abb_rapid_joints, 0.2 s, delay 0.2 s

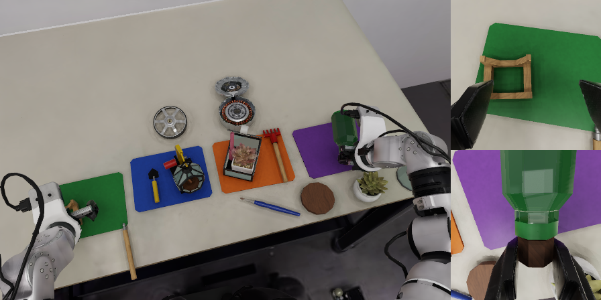R joints -49 -56 17 36 90 74 -29, 343 -284 52, 39 1 -92, -26 -96 -11, 30. L joints -19 64 -3 8 -78 54 19, 337 327 65, 65 13 -75, 19 -98 0, 81. Camera 68 60 712, 47 -10 -88, -20 -98 0
T_ROB_R: MoveAbsJ [-49.0,-56.1,17.0,36.4,90.2,73.9,-28.9], vmax, fine, tool0;
T_ROB_R: g_MoveTo 29.9;
T_ROB_L: MoveAbsJ [-19.3,63.7,-2.9,7.9,-77.9,54.3,19.2], vmax, fine, tool0;
T_ROB_L: g_MoveTo 81.0;

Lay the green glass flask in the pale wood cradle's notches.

T_ROB_R: MoveAbsJ [-31.4,-55.3,5.3,13.2,104.3,67.9,-34.9], vmax, fine, tool0;
T_ROB_R: g_MoveTo 0.0;
T_ROB_L: MoveAbsJ [-11.8,58.7,4.3,-12.8,-89.8,53.9,35.0], vmax, fine, tool0;
T_ROB_L: g_MoveTo 78.0;
